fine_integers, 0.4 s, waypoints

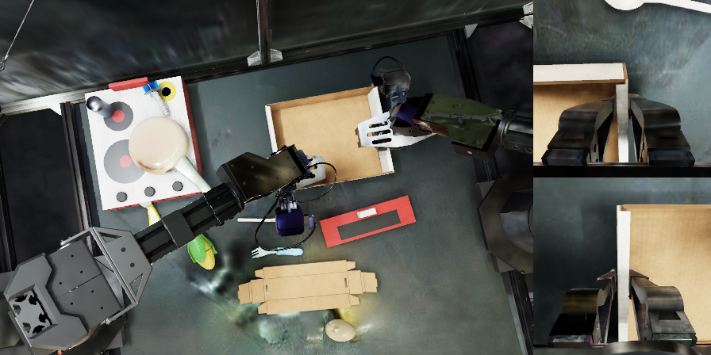R 215 -206 24, 0 1 -100, 1 100 1, 8. L 186 15 19, -1 1 -100, 3 100 1, 8. Camera 131 54 767, 7 -2 -100, -19 -98 0
21478,-20627,2356,212,31406,214,810,18577,1549,1885,-534,-31348,-169,758

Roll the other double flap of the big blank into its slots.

21036,-19730,1756,221,31465,24,0,18099,2250,1885,-626,-31331,-226,0
